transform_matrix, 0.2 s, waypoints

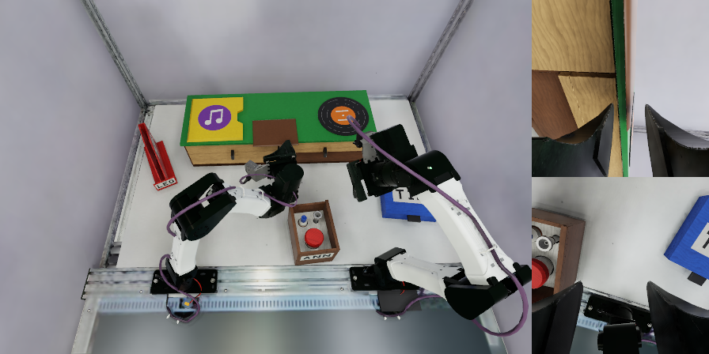R 192 -225 236, 46 17 -87, 34 -94 0, 65. L 386 -19 165, 98 18 -9, 9 0 100, 31. Camera -178 35 956, 50 1 -87, -1 -100 -2
right matrix: 0.819 0.343 0.460 0.192 0.299 -0.939 0.169 -0.225 0.490 0.000 -0.872 0.236; gripper: 0.065
left matrix: -0.178 0.089 0.980 0.386 0.984 -0.001 0.178 -0.019 0.017 0.996 -0.087 0.165; gripper: 0.031

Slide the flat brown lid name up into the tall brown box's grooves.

right matrix: 0.819 0.344 0.460 0.192 0.300 -0.939 0.168 -0.225 0.489 0.000 -0.872 0.236; gripper: 0.064
left matrix: -0.173 0.083 0.981 0.388 0.985 0.004 0.174 -0.020 0.010 0.997 -0.082 0.168; gripper: 0.030
